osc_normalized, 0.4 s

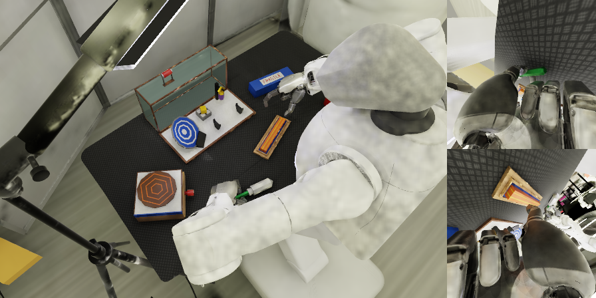R 403 -110 69, -15 54 -83, -96 -29 -2, 74, tips -51 -55 202, -48 -141 202, -18 -77 99, 1 -78 93, 19 -85 82. L 233 239 17, -17 -38 -91, 97 -23 -8, 14, tips -42 86 193, -42 108 194, -21 74 101, -1 77 95, 18 83 84. Camera -48 557 1043, 40 -33 -86, -64 -76 0

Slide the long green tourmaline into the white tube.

[0.000, 0.000, 0.000, 0.000, 0.000, 0.000, -0.59, 0.000, 0.000, 0.000, 0.000, 0.000, 0.000, 0.000, 0.000, 0.000, 0.000, 0.000, 0.000, 0.000, 0.000, 0.000, -0.011, -0.039, 0.000, 0.000, 0.000, 0.000, 1.00, 0.000, 0.000, 0.000, 0.000, 0.000, 0.000, 0.000, 0.000, 0.000, 0.000, 0.000, 0.000, 0.000, 0.000, 0.000]
